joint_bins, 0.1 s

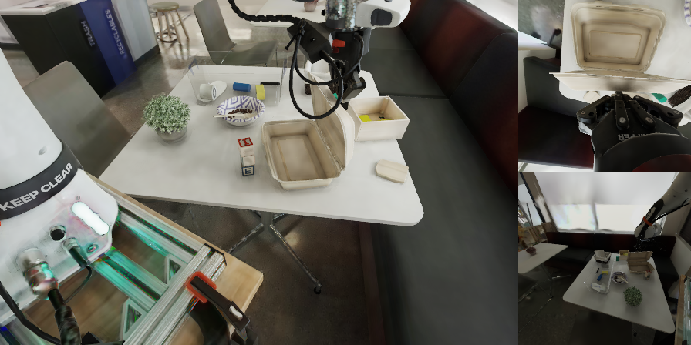R joints -3 22 -25 -130 16 157 8, 488 -290 149, 9 -11 -99, 76 66 0, 0. Camera -40 -398 442, 60 38 -70, 51 -86 -2

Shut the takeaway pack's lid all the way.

127 129 131 125 131 130 126 1
